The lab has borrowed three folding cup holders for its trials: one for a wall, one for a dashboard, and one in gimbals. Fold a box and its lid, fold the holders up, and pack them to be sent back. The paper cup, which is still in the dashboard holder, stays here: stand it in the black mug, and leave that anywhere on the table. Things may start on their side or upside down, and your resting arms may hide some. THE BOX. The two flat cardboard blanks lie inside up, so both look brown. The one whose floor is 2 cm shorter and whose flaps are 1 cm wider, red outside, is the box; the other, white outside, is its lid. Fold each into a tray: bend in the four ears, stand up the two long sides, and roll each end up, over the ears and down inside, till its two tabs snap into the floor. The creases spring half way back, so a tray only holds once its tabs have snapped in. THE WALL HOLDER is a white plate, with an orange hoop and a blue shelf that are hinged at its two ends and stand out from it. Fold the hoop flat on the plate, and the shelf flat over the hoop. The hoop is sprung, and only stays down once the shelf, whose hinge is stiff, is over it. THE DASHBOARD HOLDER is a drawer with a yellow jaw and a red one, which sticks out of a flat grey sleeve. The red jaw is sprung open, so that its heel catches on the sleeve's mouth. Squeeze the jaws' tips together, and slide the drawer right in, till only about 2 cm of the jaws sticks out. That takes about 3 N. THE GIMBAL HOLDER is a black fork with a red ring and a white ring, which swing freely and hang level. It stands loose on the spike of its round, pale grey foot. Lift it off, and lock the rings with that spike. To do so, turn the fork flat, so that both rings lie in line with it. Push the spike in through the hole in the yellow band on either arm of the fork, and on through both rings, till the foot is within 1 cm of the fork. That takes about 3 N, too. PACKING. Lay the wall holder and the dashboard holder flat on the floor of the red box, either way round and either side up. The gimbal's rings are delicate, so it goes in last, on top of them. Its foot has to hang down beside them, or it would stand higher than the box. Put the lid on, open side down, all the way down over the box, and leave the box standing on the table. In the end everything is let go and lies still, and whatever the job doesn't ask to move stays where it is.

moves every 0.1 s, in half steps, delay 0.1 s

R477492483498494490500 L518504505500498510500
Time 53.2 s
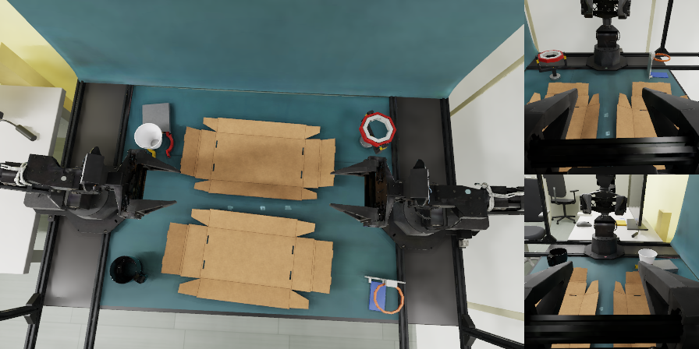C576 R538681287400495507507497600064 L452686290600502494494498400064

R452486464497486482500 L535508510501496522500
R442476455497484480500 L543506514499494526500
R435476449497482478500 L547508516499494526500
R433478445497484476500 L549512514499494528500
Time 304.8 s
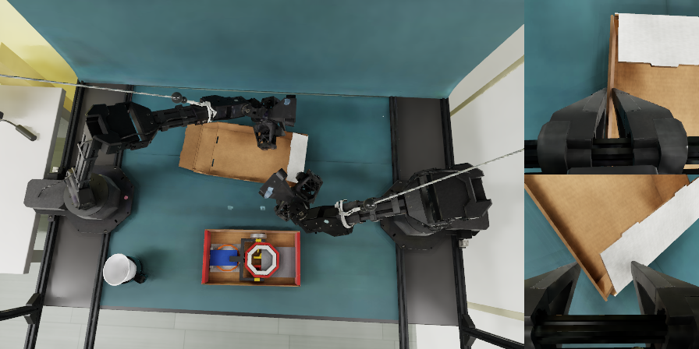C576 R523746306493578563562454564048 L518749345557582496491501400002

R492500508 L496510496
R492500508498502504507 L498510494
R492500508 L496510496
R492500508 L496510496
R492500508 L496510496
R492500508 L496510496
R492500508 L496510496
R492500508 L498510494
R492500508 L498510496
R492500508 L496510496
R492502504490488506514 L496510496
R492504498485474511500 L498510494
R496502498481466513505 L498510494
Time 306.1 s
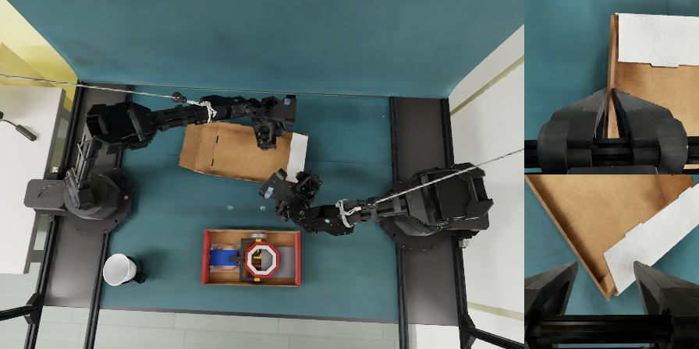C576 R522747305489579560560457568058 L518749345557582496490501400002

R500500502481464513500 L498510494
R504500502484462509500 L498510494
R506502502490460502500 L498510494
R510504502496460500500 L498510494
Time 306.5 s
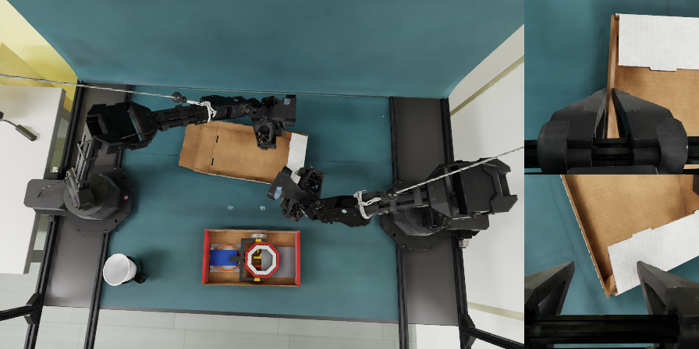C576 R521746304471583547544468584060 L518749345557582496490501400002

R514506501496462500500 L498510494
R516506499496462498500 L498510494
R516506501496462498500 L498510494
R518506501496462496500 L502504494498500502514
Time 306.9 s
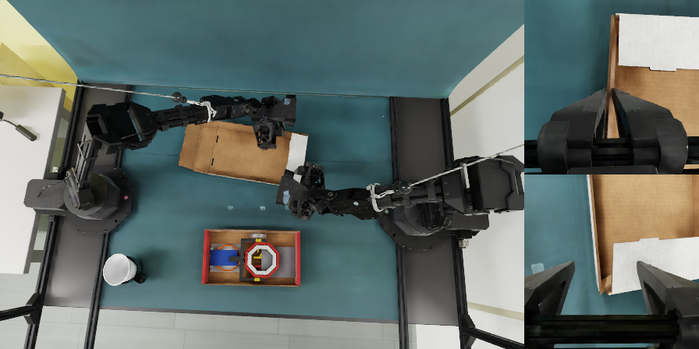C576 R522746304460584538520468593060 L518749345557582496490501400002

R520508503496462496500 L504498494498500502507
R518508503496464496500 L510486496498500502508
R520508505496464494500 L516472501
R520508505496466494504 L516470501502498496508
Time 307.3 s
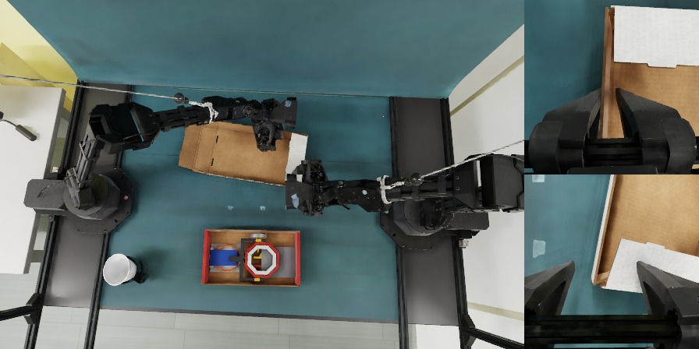C576 R524746303454585526492467594060 L518751344554584494490499401011

R520508505494468494500 L512476501502500496506
R518508507496468496500 L512476505
R516506509496470496500 L510476505
R518506509496470494500 L510478505
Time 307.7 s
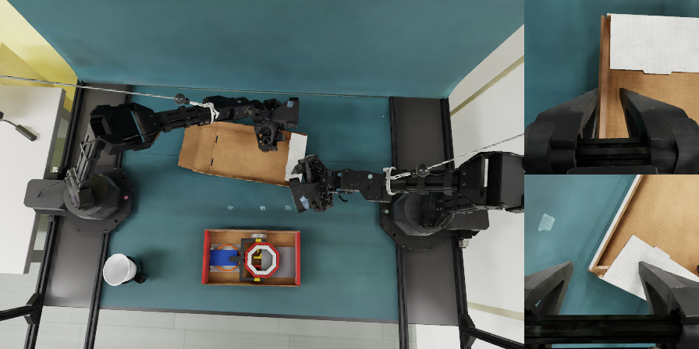C576 R526746304452587514464466587063 L519750343553584494489499401018

R518506509496472494500 L508480508
R517506511498472494500 L508480508
R515506511498470492500 L508480508
R511506511498468494500 L506484506
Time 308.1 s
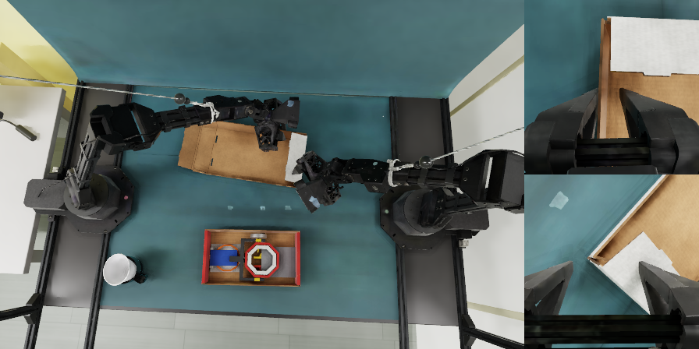C576 R528746304453588505443466575063 L519750343554584494489500401018

R507506514500468496500 L504486504
R505506514502470498500 L502488504
R505504514502470498500 L502488504
R505504514502468498495 L502490502
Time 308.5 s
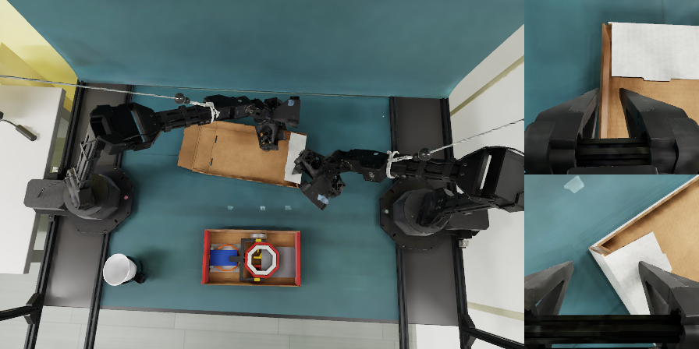C576 R529746306455589496426465558063 L519749344554584494489500401018

R505504514502468500495 L502490502
R504506510500482500500 L502490502
R502506506 L502490502
R502504506 L502490502
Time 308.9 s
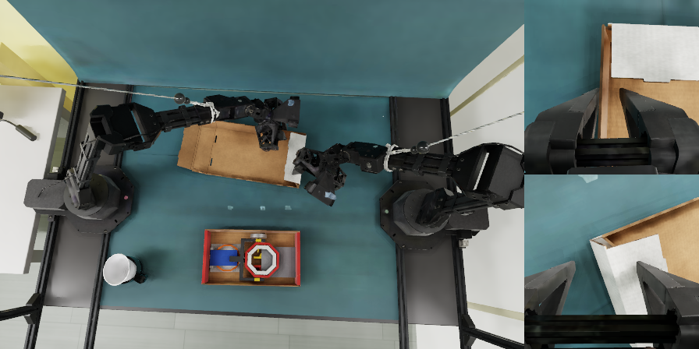C576 R530746308456590491417464543059 L519749344554584494489500401018

R502504504 L500490504
R502506504 L502490502
R502506504 L502488504
R502506504 L502490502
R502504504 L502490502
R502504504 L502490502
R502504504 L500490504
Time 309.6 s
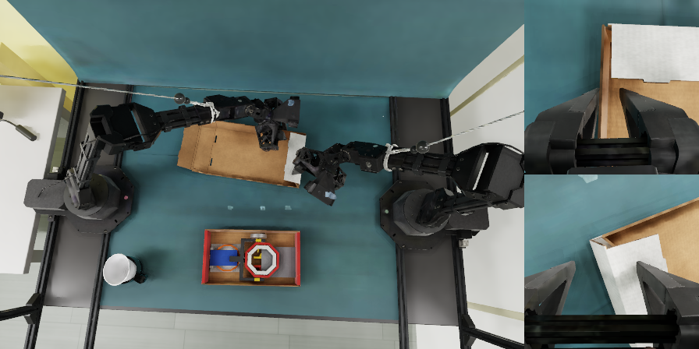C576 R530746308456590491417464542059 L519749344554584494489500401018

R502504504 L502490502
R502504504 L502490502
R502504504 L502490502
R502504508506492504495 L502490502
R501504512514480509495 L502490502
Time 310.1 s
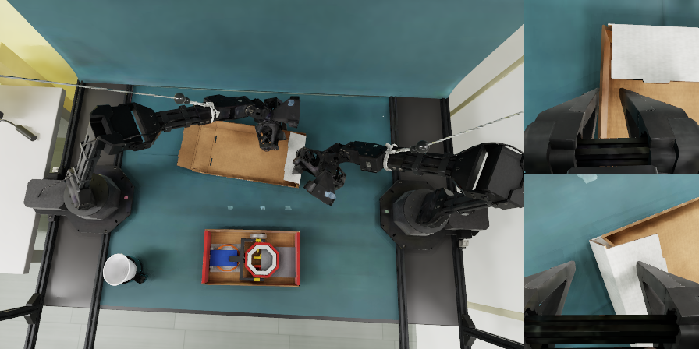C576 R530746308456589491417464542058 L519749344554584494489500401018

R501506512519476513492 L502490502
R502508508519474513494 L500492502
R502508508519476515491 L502492502
R504506508519476515494 L502492502
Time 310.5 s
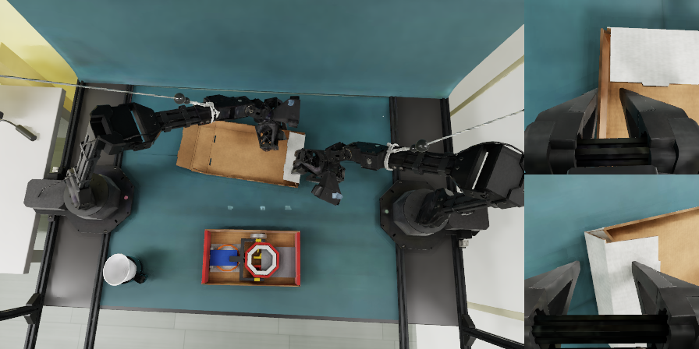C576 R528746310450586494415452522049 L520749344554584494490500401018

R502508504509486514491 L502492500
R498510502498494510493 L502492500
R496512498493498510490 L500492502
R496512498493500510493 L500492502
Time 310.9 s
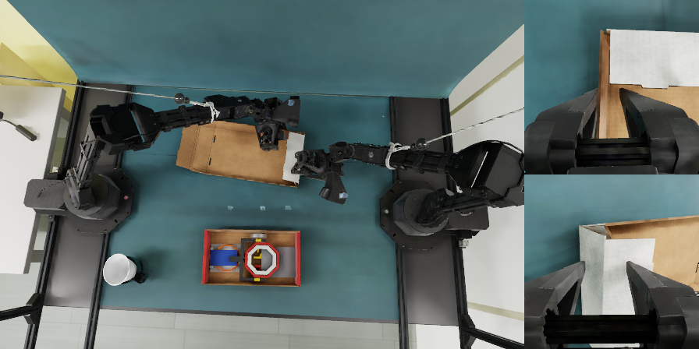C576 R527746312443582494418443509038 L520749344554584494490500401018

R500516498490502498493 L500494502
R506520496489502485500 L502494500
R510526496491498476495 L502494500
R512530493493496472500 L502494500
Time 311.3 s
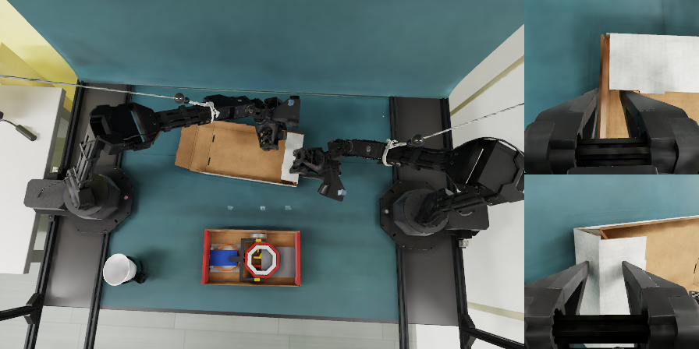C576 R525746312442581490419443512031 L520749344555584494490500401018

R514532493492496466493 L500494502
R520534493492496458494 L500494502
R522534493494494456493 L502492500
R524536493494494454494 L502494500
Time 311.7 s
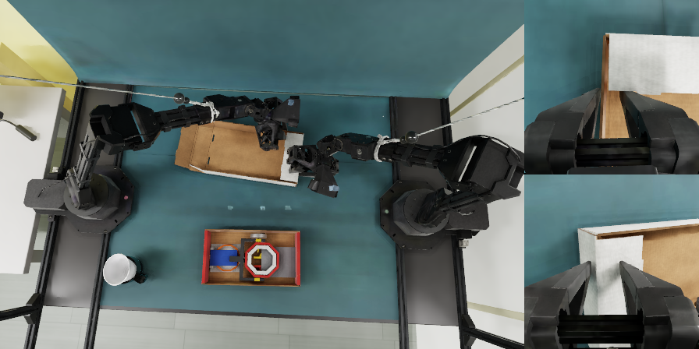C576 R525746312455588486411457515026 L520749344554584494490500401018

R526540493492492452491 L502492500
R528542493492494450491 L502492500
R532544492494494456485 L502494500
R534544490494494464486 L502494500
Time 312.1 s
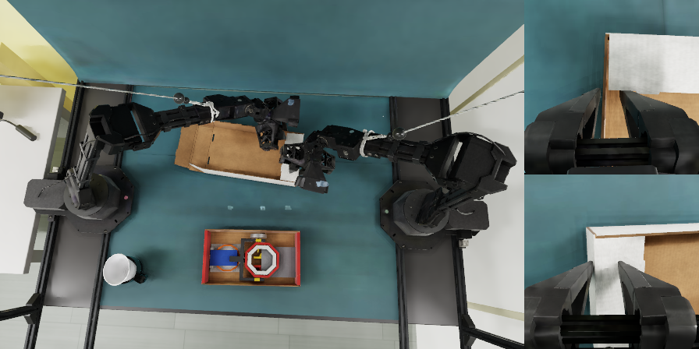C576 R525746312474595483404477515023 L519748344554584494490500401018

R538546490494496468483 L500496502
R542546490494496468483 L502496500
R541548488495496472478 L502496500
R539548488495496476478 L502496500
